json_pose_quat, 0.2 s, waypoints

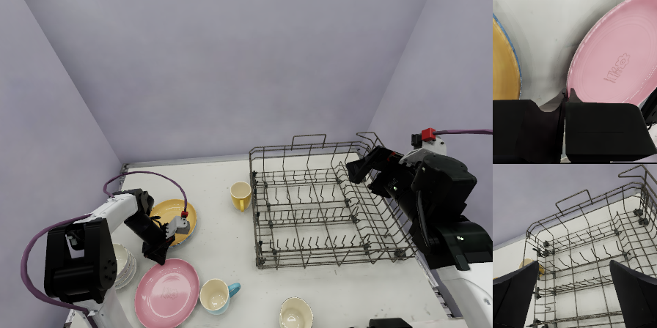R 325 -299 369, 97 -4 -23, -13 -92 -38, 88. L 275 292 42, -25 -41 -88, -89 -27 38, 4. Camera -44 15 812, 69 -3 -73, -7 -100 -3
{"right": {"position": [0.325, -0.299, 0.369], "rotation": [0.110, -0.765, 0.172, -0.611], "gripper": 0.088}, "left": {"position": [0.275, 0.292, 0.042], "rotation": [0.246, 0.797, -0.551, 0.016], "gripper": 0.004}}

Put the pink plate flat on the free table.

{"left": {"position": [0.258, 0.299, 0.030], "rotation": [0.251, 0.788, -0.561, -0.034], "gripper": 0.000}}
